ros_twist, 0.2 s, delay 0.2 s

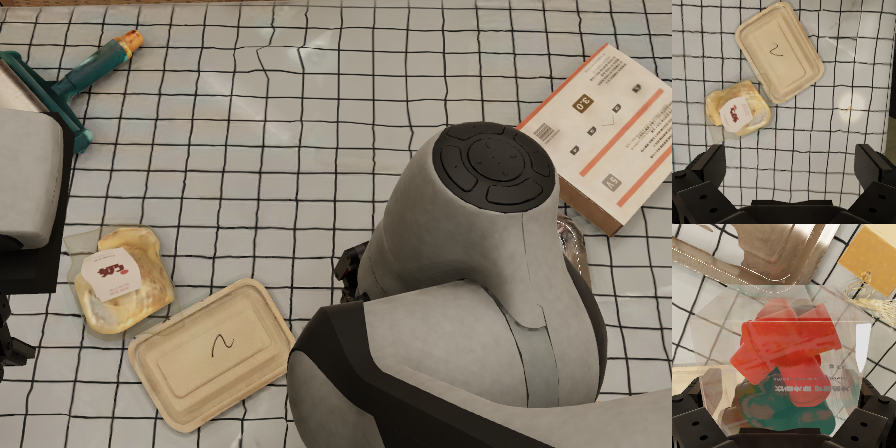R 340 4 124, -8 16 -98, -89 -46 0, 78. L 334 254 319, 2 -2 -100, -100 -4 -2, 85. Camera 184 37 786, 39 0 -92, 1 -100 0

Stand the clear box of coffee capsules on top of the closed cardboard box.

right_twist: {linear: {x: 0.085, y: -0.083, z: 0.004}, angular: {x: -0.02, y: -0.01, z: -0.19}}
right_gripper: {position: 0.065}
left_twist: {linear: {x: 0.000, y: 0.000, z: 0.000}, angular: {x: 0.00, y: 0.00, z: 0.00}}
left_gripper: {position: 0.085}
